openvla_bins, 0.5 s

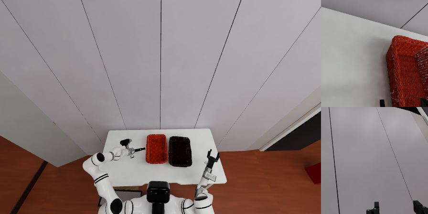R 467 394 1128, 44 -87 22, 90 43 -9, 62. L -184 401 1235, 41 17 89, 89 -30 -35, 62. Camera 1330, 1 -67 -74

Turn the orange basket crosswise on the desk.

128 128 128 128 128 128 255 140 129 137 119 126 123 255
